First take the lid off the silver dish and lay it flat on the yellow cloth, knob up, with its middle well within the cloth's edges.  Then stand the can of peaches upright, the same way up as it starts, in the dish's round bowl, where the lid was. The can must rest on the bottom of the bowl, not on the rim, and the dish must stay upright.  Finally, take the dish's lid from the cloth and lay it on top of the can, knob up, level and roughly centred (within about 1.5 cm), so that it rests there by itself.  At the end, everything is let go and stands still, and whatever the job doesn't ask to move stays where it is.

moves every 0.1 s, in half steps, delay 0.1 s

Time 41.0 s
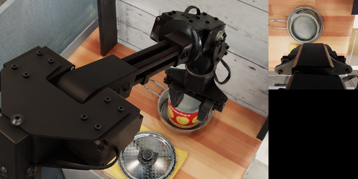C556 R519636330497600498416499555034

R455520471
R457528470
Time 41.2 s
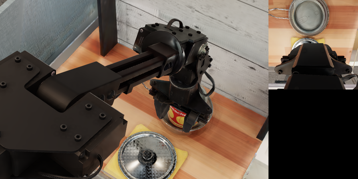C556 R515637327498600499416499555034

R459528472
R474512485
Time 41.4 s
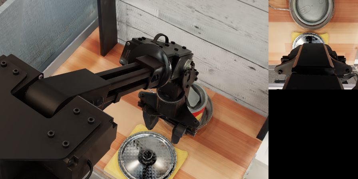C556 R510641324497600498416499554034

R485514492
R489518495
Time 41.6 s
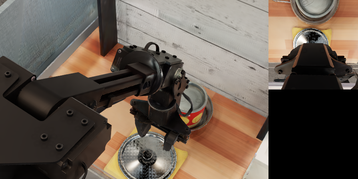C556 R509643323498600499416499554034

R487520493
R489518495
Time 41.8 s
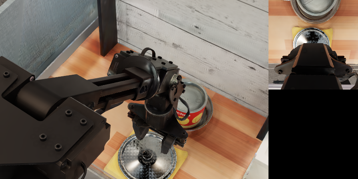C556 R508644322498600500416499554034

R491516495
R491514495
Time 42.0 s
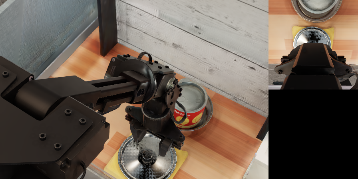C556 R508645322499600500416499554034

R491514495
R492514497
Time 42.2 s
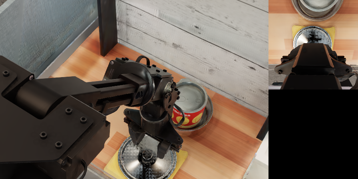C556 R507646322499600500416499554034

R492514497
R494510497
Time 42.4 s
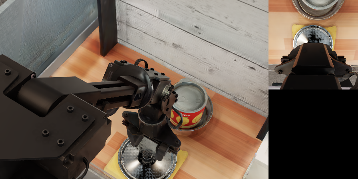C556 R506648321499600500416499554034

R496506498
hold
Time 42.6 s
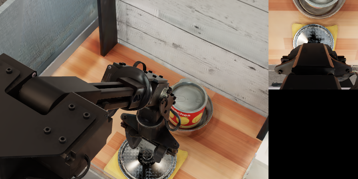C556 R506648321499600500416499554034

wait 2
R500506498
R501510494
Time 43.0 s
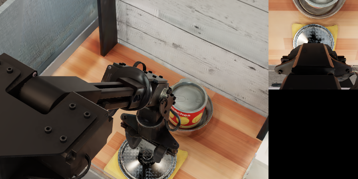C556 R506648321499600501416499554034

R501510492
R499512492
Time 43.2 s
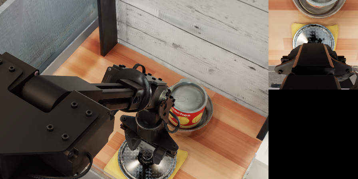C556 R506650321499600500416499554034

R500514496
R500510498
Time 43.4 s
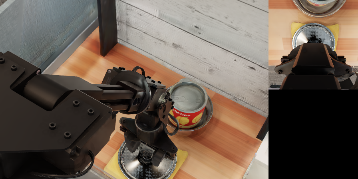C556 R506651320499600500416499554034

R502510498
R502514498
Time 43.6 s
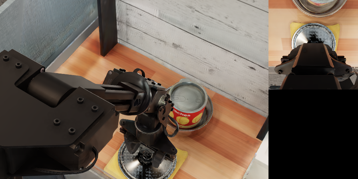C556 R506652321499600501416499554034

R500512496
R502504498
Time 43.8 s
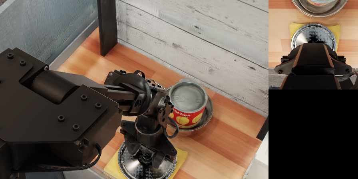C556 R506653320498600500416499554034

hold
hold
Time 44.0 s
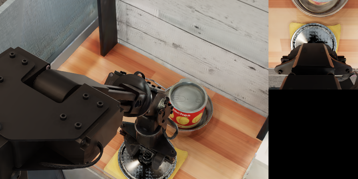C556 R506653320498600500416499554034

hold
R502500500500500500466
R502500500498500500466
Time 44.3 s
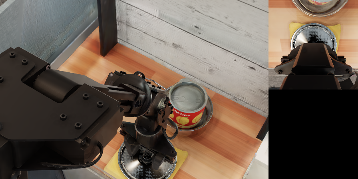C556 R506653320498600500416499554018

R500500500498500500480
R500500500500500500486
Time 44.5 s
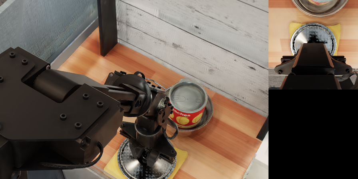C556 R506653320498600500416499554016

R500500500500500500486
R500500500500500500486
R500452502
R500406500
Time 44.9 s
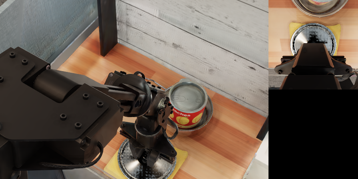C556 R504649318495600495416499554016

R509386511
R523384530508500495490
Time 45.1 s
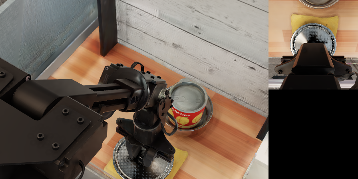C556 R505641319496600495416499555016

R533420543506502497490
R542448554508502497490
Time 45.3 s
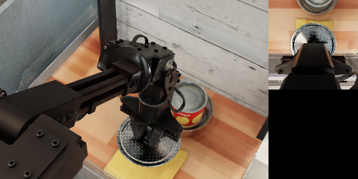C556 R509631325498600498417499555016

R540466552
R541492550
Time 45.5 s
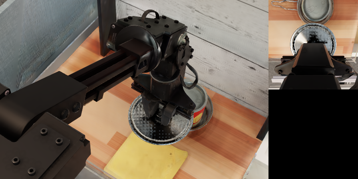C556 R513628330499600499417499556016

R542510552
R539518548
